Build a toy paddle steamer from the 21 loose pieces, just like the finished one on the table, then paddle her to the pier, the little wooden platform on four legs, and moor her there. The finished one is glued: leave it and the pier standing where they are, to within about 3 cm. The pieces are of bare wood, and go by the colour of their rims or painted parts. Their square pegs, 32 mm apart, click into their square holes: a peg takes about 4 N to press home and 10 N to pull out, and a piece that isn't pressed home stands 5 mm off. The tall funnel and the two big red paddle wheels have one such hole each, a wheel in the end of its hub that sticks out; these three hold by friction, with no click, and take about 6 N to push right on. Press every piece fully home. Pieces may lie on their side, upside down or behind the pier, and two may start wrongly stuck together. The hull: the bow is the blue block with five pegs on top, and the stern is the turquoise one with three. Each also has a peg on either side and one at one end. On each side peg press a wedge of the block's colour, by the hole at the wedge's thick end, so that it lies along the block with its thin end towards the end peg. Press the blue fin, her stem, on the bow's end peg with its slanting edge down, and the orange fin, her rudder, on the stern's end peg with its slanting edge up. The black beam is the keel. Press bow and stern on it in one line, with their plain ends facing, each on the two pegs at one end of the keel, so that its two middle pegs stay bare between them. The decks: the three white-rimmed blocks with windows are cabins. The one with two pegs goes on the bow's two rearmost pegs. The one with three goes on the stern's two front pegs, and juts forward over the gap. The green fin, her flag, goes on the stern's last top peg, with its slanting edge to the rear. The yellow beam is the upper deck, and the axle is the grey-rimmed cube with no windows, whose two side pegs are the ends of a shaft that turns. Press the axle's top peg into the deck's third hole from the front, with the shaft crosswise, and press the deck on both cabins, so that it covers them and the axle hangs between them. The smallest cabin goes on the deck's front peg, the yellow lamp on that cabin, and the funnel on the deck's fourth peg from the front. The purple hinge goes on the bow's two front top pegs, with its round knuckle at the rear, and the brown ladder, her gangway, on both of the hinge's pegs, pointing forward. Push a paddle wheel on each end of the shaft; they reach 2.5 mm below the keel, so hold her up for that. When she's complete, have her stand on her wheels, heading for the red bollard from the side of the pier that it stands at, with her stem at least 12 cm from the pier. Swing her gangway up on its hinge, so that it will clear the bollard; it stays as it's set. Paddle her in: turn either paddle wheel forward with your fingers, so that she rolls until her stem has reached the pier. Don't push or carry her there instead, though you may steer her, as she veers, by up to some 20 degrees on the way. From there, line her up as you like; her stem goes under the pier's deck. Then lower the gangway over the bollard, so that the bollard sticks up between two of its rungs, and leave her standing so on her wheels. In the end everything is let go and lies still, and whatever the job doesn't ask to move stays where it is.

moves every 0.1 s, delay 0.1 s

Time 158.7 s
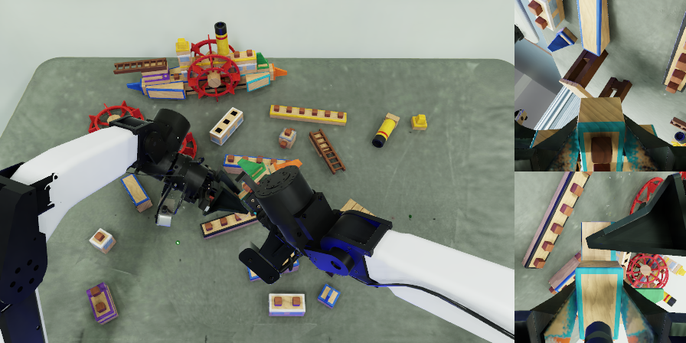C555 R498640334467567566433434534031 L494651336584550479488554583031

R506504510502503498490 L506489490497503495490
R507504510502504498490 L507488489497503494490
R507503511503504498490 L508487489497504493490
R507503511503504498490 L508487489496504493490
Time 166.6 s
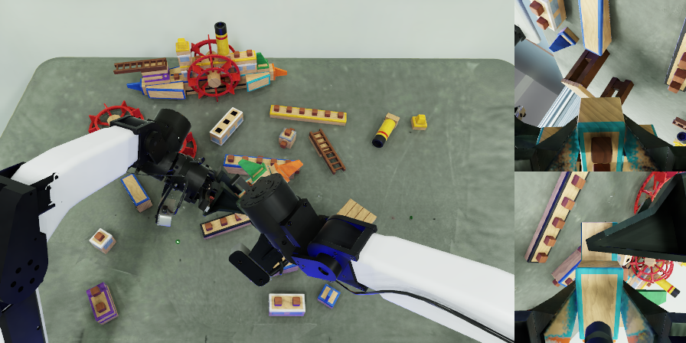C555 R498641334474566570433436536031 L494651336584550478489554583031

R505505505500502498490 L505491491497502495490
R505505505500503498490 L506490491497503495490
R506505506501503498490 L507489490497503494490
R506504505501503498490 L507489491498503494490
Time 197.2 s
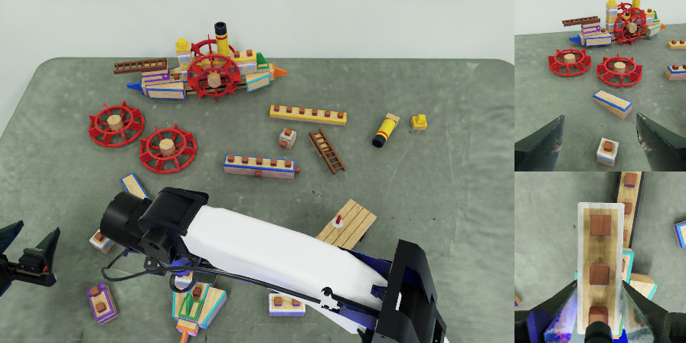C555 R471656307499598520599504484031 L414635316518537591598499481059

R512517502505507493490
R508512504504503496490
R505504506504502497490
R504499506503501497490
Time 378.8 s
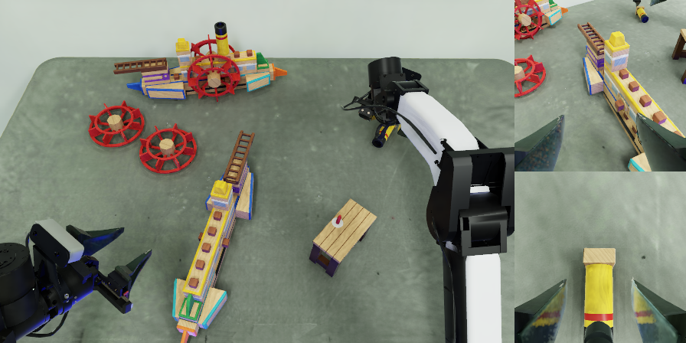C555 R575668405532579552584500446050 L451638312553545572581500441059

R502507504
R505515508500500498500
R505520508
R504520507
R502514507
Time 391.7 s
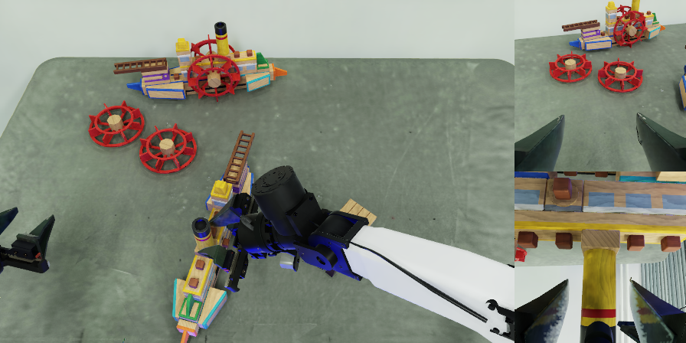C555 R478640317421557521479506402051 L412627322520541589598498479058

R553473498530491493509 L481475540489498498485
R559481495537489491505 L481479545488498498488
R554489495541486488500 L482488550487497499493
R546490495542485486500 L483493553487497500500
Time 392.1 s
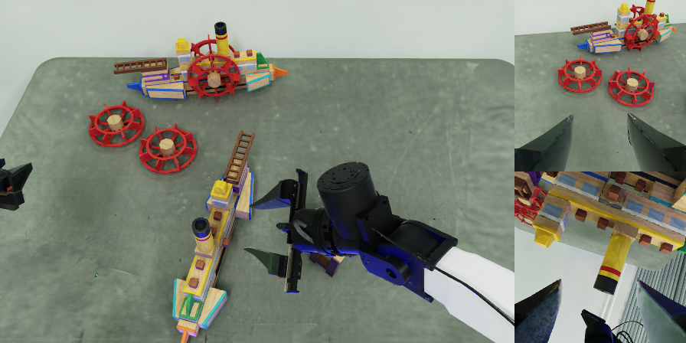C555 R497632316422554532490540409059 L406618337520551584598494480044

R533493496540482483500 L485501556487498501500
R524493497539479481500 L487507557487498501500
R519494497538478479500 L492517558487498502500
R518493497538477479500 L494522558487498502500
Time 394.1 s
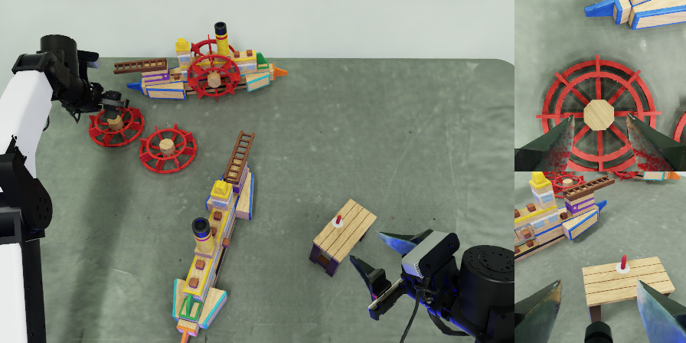C555 R540639312444547568578502562059 L410664405509588547598500481043

R500494502503500500500 L499503500
R501494502503500500500 L499503500
R501495502 L499503500
R499497500
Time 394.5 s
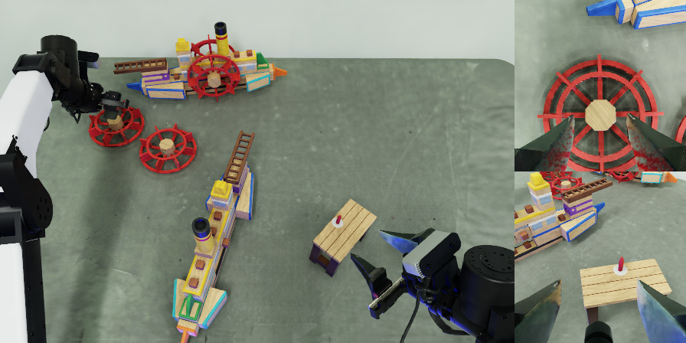C555 R541638313445546569579501562059 L410664405508588547598501482043

R499498500
hold
hold
hold
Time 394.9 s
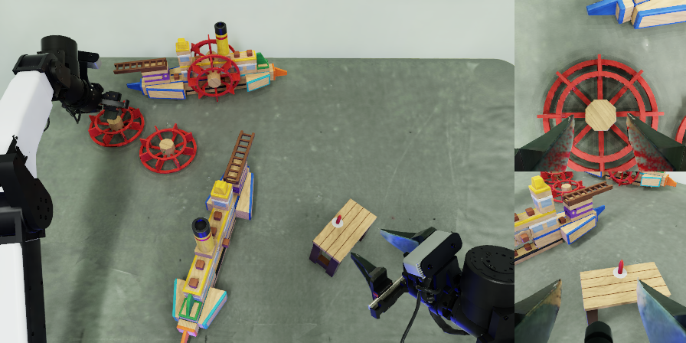C555 R540638313444546570578501562059 L410664405508588547598501482043

hold
L500508502501499500500
L501515505502499499500
L501517506
L501515508
L502513506
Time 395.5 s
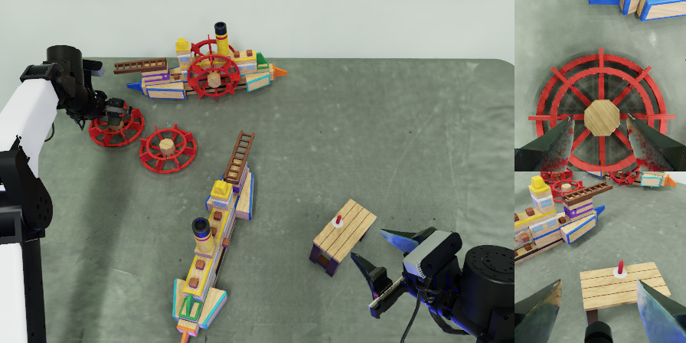C555 R540638313444546569578501562059 L410671406508588547599500483043

L502512504
L502505502501501500460
L502501502501501500460
L502499502501501500470
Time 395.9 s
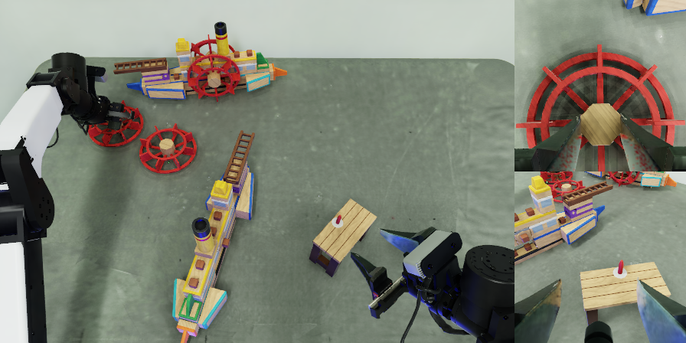C555 R540638313444546569578501562059 L409675407508587548599500483031

L502499501501501500469
L502499501501501500469
L502499501
L502499501
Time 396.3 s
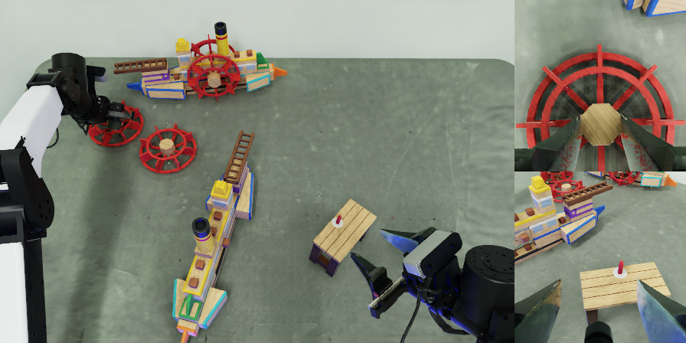C555 R540638313444546569578501562059 L409675407508587548599500483031

L502499501
L502499500
hold
hold
hold
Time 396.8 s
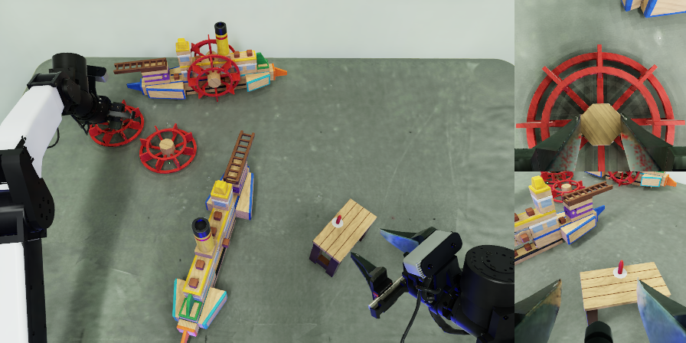C555 R540638313444546569578501562059 L410675407508587549599501483031

R500482500502500500500 L503485494499499498490
R500465501503500500500 L505470488498498497490
R498453501503499497496 L515459475494495490490
R496455500501498494500 L524456466491491484490
R489467504499492484493 L533462454484487477490
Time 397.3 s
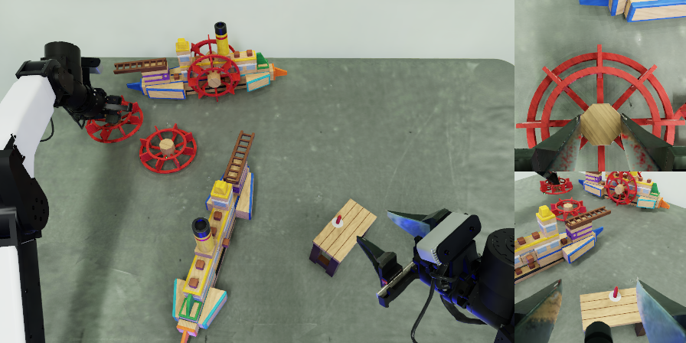C555 R539620314443542571577496564056 L415662400515588544599489488031

R482479509498487475495 L537467448480484474490
R473495512497482466500 L538468443477482473490
R468502511498479462500 L537466443476481475490
R465508509500476460500 L535468444474481477490
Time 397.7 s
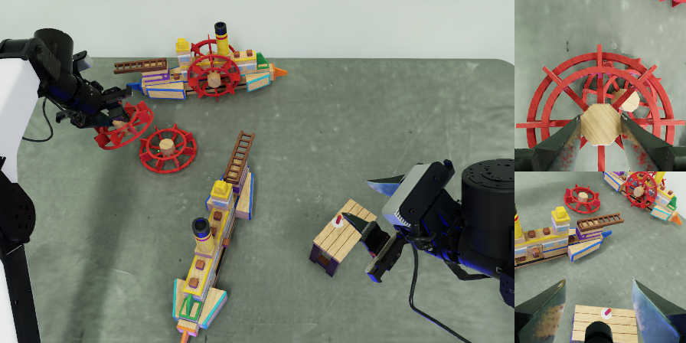C555 R527612319447563557554473580052 L429648381537589527590459514031

R465511506502475460500 L533472444472481478490
R464513503503473462500 L531490446469480479490
R462515500503472462500 L530505450466480480490
R461517495504471463500 L529518454463480483490
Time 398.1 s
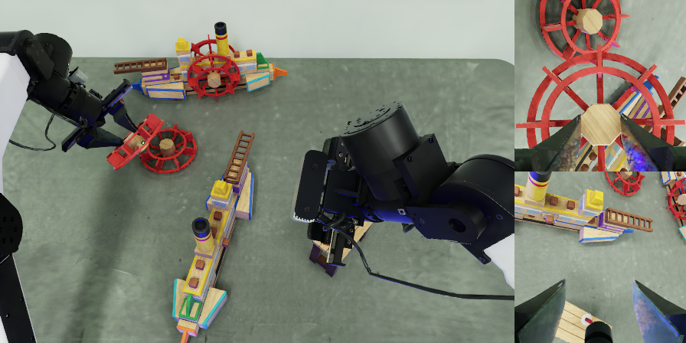C555 R510614321463582545505454589052 L442643362556582506569449551031

R461519491505470464500 L527523456462480484490
R463520487506469465500 L525521456461480486490
R463521485506469465500 L524518456461480488490
R464522481507468465500 L522514458461481490490
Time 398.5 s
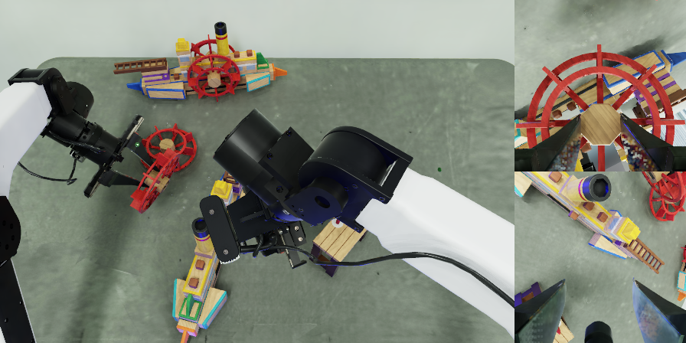C555 R493620317482589541452456575052 L451653346572568485545472585031

R465523478507468466500 L521512459462482491490
R467524474508468467500 L519510467469485494490
R468525472508468467500 L517509474476489496490
R475535476506474470500 L516509484486493498490
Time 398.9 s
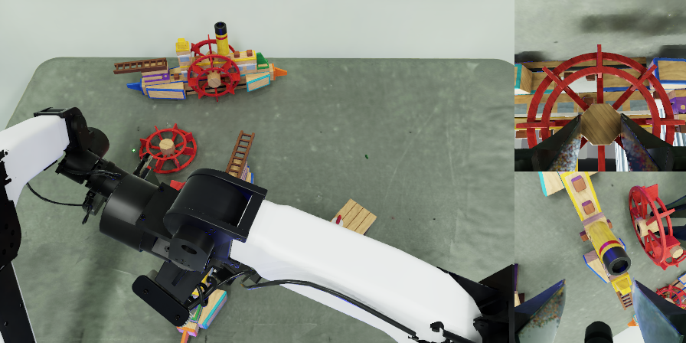C555 R476628307498588547413475543052 L459659333581553475527505596031

R482544481504479473500 L515510490492496499490
R492552490502488480500 L509505495497498500490
R498555496501494485500 L503499498
R501548499500498491500 L500496498
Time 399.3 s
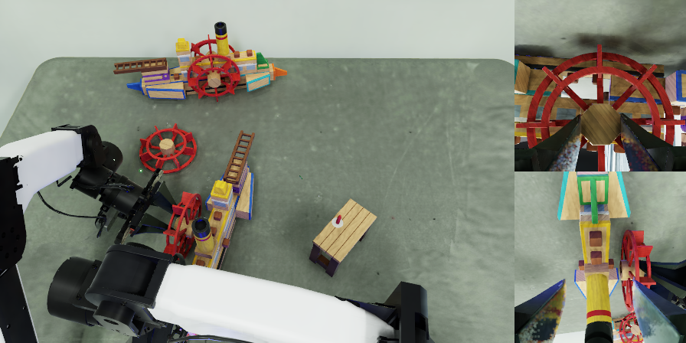C555 R471646301510586550403498524052 L463662331582551475524509597031

R502541501500499494500 L499497497
R503523502500500496500 L499497497
R503511501 L499497497
R504504501 L499497498
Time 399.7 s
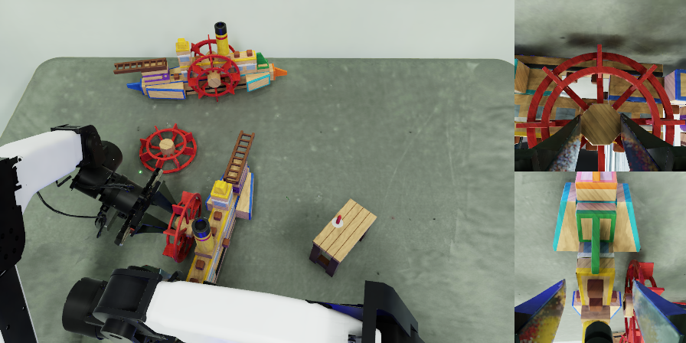C555 R470655301512586550403500524052 L463662331582551475524509597031

R504504500 L500498498
R505504500
R505504500500500497500
R504503500
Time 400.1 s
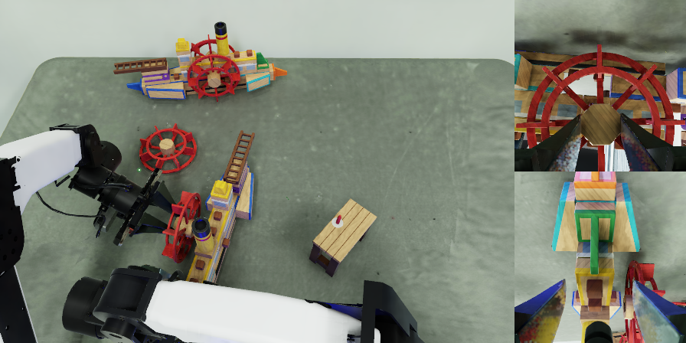C555 R471655302513586550403501524052 L463661331582551475523511597031

R503502500
R502501500
hold
hold
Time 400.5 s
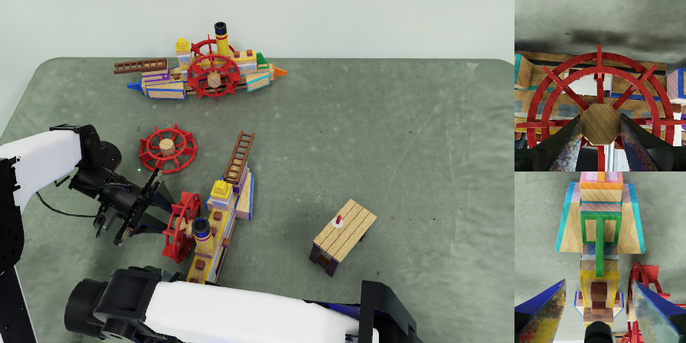C555 R471656302514585550403502524052 L463661331582551474523511597031

hold
R500507501
R500514502500500502500
R499516504
R497513504500500503500
R496509503500500503500
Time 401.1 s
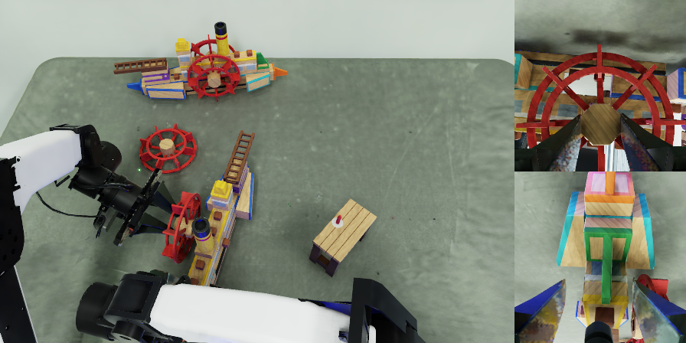C555 R473662303515585550403503524052 L463661331582551474523511597031

R497508502
R497504501500500502460
R497501500500500502460
R498499499500500502461
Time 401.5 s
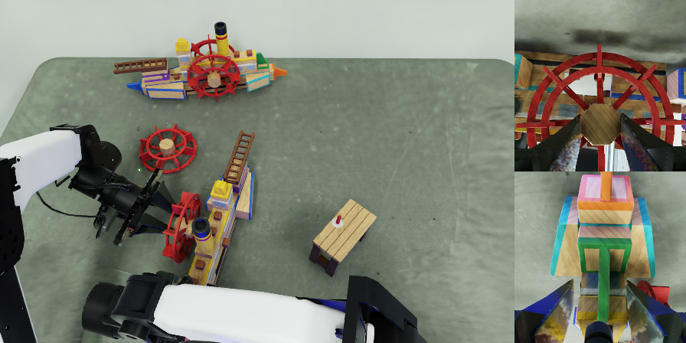C555 R472664303514585550403502524031 L463661331582551474523511597031

R499499499499500501469
R499499500499500501469
R499499499499500501470
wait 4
R499495501497500501490
R500491503495500502490
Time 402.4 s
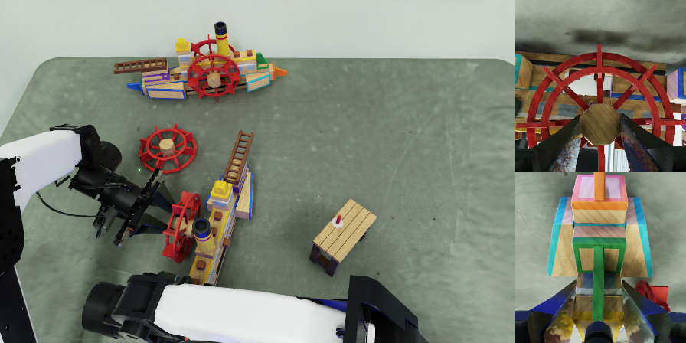C555 R472664303513586549403501524031 L463661331582551474523511597031

R502488505494499502490
R503487505494499501490
R502491504497499500490
R501496502
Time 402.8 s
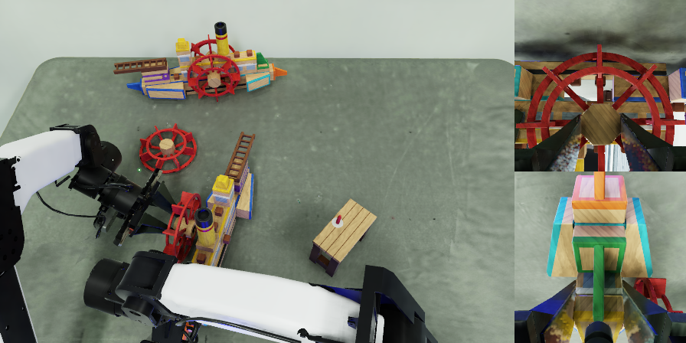C555 R472661305511591541403501524031 L463661331582551474523511597031

R502498502
R501498502
R501498502
R502498502
R501498502
R501498502
R501498502
R501499502
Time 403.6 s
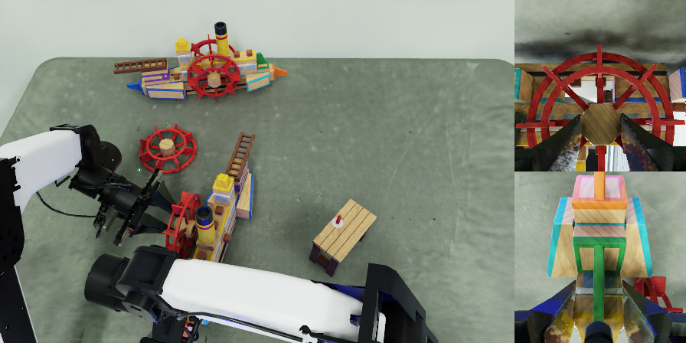C555 R472661305511590541403501524031 L463661331582551474523511597031

R501499502
R501499502
R501499502
R501499502 L502503500501499498490
L505505499503499496490
L505504500503499497490
L504501502
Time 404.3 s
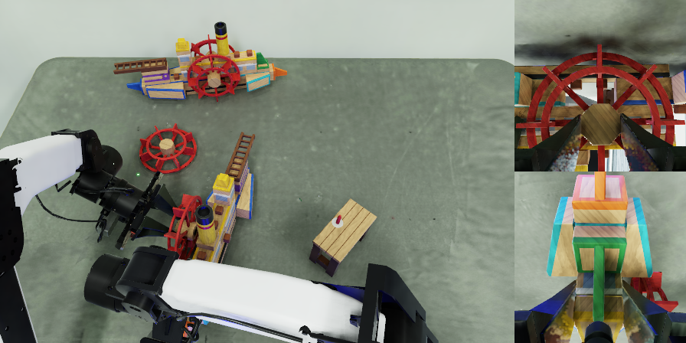C555 R472660305511590541403501524031 L464663330584549476523509597031

L503500502
L503500501
hold
hold
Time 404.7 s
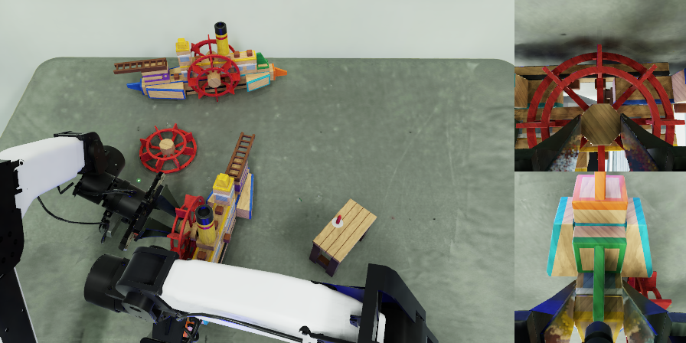C555 R472660305512590542403502523031 L465662330584549476523508597031

hold
hold
hold
hold
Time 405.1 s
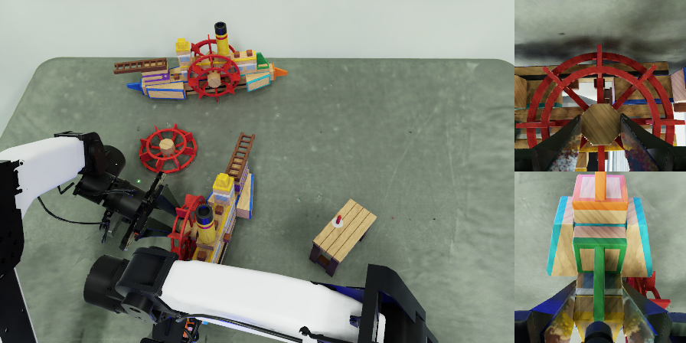C555 R472660305512590542403502523031 L465662330584549476523508597031

hold
L501500500
L502501500499500500490
R499500500 L503500499
R497499500500500501490 L504499498
R494499500500499503490 L506498498499501498490
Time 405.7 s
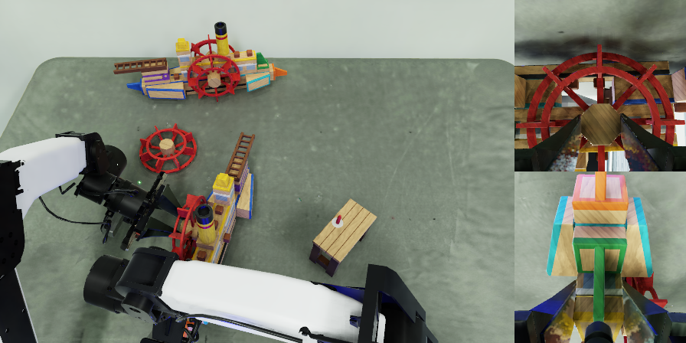C555 R472660305512590542403502523031 L466662330584548476523508597031

R491499500500498504490 L507497498
R490499500500498504490 L509497497498501497490
R488499499500498505490 L510496496498501497490
R486499500500497505490 L512495495498501496490
